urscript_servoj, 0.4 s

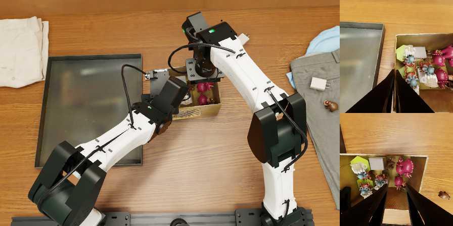R joints 24 126 113 -72 1 19, 409 -69 113, 9 2 -100, 10 -100 -1, 38. L joints -38 99 59 -18 -26 -33, 369 59 90, 65 4 -76, 5 -100 -1, 5. Camera 17 29 898, 34 0 -94, -2 -100 -1
servoj([0.4171, 2.2022, 1.9711, -1.2563, 0.0193, 0.3261]) # right
rq_move(152) # right
servoj([-0.6568, 1.7255, 1.0336, -0.3068, -0.4462, -0.5728]) # left
rq_move(241) # left

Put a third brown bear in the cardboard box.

servoj([0.3008, 1.9770, 1.7777, -1.2279, -0.0514, -0.1382]) # right
servoj([-0.6568, 1.7255, 1.0336, -0.3069, -0.4471, -0.5729]) # left
rq_move(255) # left
